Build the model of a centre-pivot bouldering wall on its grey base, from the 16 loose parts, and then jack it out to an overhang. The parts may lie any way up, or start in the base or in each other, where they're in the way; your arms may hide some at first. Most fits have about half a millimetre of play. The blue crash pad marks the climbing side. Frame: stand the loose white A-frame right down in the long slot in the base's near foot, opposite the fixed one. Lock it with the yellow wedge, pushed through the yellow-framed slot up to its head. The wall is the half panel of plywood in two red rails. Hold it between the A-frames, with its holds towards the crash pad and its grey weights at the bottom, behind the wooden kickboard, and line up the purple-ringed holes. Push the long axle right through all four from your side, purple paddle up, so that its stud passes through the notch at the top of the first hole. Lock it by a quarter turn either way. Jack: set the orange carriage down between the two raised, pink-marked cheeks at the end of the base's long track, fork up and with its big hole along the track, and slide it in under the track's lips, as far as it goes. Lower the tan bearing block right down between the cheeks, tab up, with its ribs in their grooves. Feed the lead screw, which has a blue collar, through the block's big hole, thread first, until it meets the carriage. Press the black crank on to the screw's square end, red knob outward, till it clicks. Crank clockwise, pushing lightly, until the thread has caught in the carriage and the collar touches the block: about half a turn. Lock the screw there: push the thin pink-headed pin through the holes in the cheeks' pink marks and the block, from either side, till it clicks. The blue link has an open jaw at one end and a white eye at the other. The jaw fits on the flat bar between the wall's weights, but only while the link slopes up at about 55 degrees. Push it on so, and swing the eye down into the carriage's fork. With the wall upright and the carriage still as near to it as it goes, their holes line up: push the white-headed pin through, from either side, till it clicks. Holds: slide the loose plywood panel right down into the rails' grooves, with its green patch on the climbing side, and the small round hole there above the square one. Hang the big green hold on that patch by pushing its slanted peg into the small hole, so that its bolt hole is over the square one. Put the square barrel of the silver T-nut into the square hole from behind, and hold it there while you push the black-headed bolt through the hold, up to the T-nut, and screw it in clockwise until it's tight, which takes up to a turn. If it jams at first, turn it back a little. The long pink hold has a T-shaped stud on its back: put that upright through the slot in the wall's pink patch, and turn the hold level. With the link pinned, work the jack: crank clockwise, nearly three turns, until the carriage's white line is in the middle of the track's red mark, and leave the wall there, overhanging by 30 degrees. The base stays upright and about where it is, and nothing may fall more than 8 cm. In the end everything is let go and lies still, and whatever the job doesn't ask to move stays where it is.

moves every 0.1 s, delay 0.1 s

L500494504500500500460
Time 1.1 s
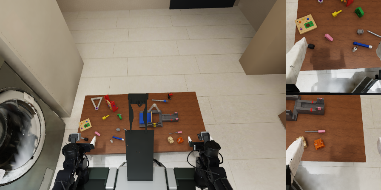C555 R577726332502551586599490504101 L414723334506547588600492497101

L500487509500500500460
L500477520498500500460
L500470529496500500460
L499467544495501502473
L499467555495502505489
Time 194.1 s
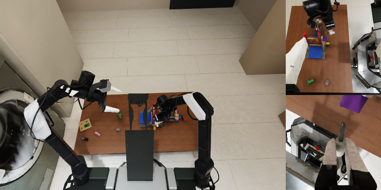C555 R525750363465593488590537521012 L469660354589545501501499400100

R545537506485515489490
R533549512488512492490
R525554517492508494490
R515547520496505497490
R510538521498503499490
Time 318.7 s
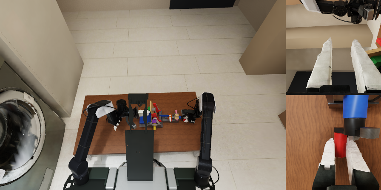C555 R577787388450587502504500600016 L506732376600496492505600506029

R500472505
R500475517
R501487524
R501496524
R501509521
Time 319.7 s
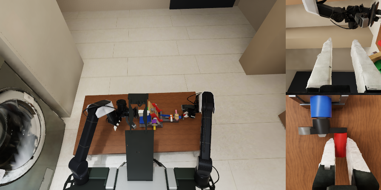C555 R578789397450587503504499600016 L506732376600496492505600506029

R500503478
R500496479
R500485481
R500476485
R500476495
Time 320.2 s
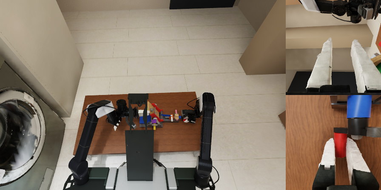C555 R577786387450587502504500600016 L506732376600496492505600506029

R501480503
R501490504
R501495503
R500498502
R500498502
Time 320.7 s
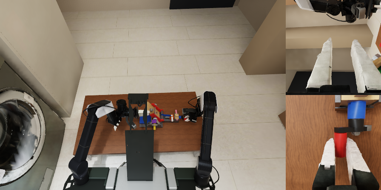C555 R577781387450587502504500600016 L506732376600496492505600506029

R500498502
R501498502
R500498502
hold
hold
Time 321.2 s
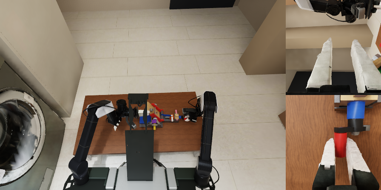C555 R577781388450587502504500600016 L506732376600496492505600506029

hold
hold
R499507498
R498514495
R499517497
R500518501
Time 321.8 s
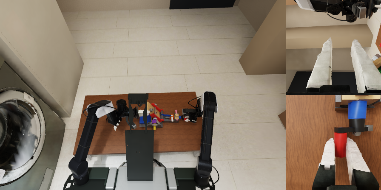C555 R577784387450587502504499600016 L506732376600496492505600506029

R500511502
R500505501
R501502500
R500502499
R500502499
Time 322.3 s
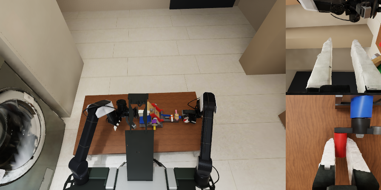C555 R577786387450586502504500600016 L506732376600496492505600506029

R500502499
hold
R500501500500500500516
R500500500500500500516
R500500500500500500512
hold
R503494499
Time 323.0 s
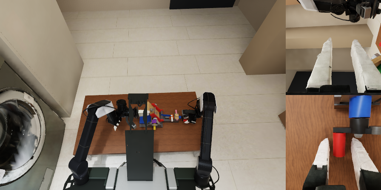C555 R577786388450587503504499600030 L506732376600496492505600506029

R507488500
R512479500
R516473502
R515467498
R512464493
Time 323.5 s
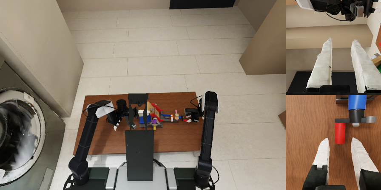C555 R582777387450586502503500600030 L506732376600496492505600506029

R508466490
R505471489
R503480490
R502487492
R501494495
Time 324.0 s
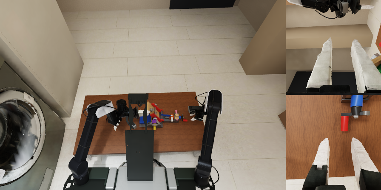C555 R584765383450587503504499600030 L506732376600496492505600506029

R501498497
R501499498
hold
hold
hold
hold
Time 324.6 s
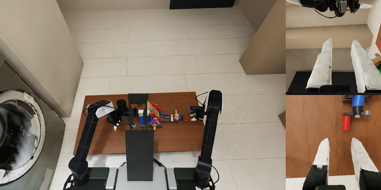C555 R584765382450587503504499600030 L506732376600496492505600506029

hold
hold
hold
hold
hold
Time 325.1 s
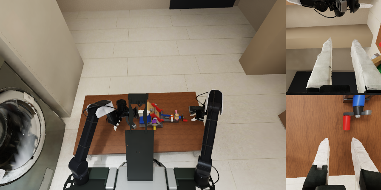C555 R584764382450587503504499600030 L506732376600496492505600506029

hold
hold
hold
hold
hold
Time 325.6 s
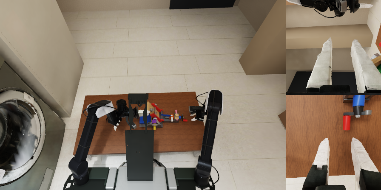C555 R584764382450587503504499600030 L506732376600496492505600506029

hold
hold
hold
hold
hold
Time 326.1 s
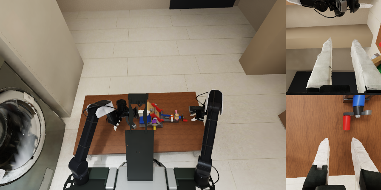C555 R584764382450587503504499600030 L506732376600496492505600506029

done
